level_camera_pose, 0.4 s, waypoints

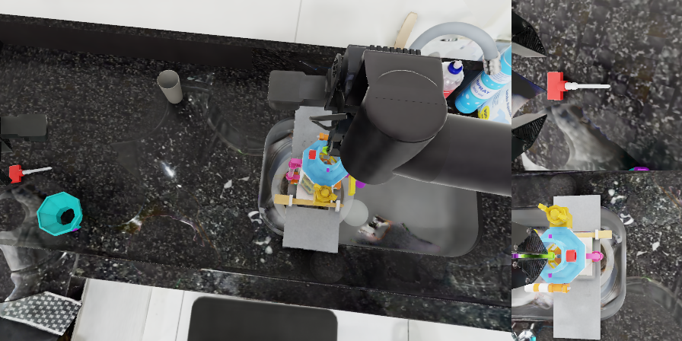R 143 644 253, 0 100 1, 12 -1 99, 4. L -570 822 277, -25 97 -4, 17 0 -98, 68. Camera 884, 0 95 31, 100 0 0
R536661313500600501512499599004 L358705319475597496517500402068

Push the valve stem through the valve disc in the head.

R535661313500600500511500599000 L358706319475597496517500401070
